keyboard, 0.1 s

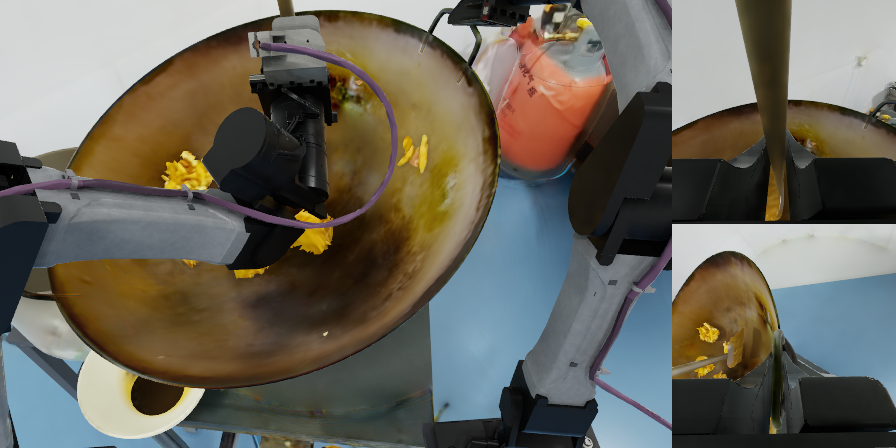R 187 325 663, -56 41 72, 82 36 44, 8. L -35 319 518, -8 -35 93, 99 -9 5, 12. Camera 1418, 3 77 64, 100 -4 0

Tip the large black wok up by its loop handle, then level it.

R> x8 L> d1 f8 w3 x12
